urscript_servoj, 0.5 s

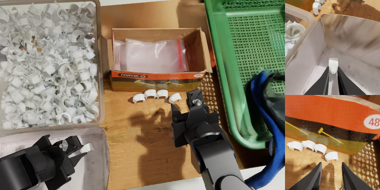R joints -29 21 52 -83 -34 -32 36, 543 -117 39, 78 14 -61, 20 -98 4, 36. L joints 23 -24 -23 75 29 -52 -42, 458 123 26, 30 -66 -68, -91 -41 0, 15. Camera 373 56 709, 29 -12 -95, -10 -99 9
servoj([-0.5117, 0.3696, 0.9062, -1.4504, -0.5990, -0.5523, 0.6219]) # right
rq_move(164) # right
servoj([0.4042, -0.4217, -0.3972, 1.3101, 0.5067, -0.9085, -0.7354]) # left
rq_move(217) # left

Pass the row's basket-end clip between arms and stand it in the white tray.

servoj([-0.5124, 0.3669, 0.9007, -1.4367, -0.6061, -0.5438, 0.6206]) # right
rq_move(159) # right
rq_move(255) # left
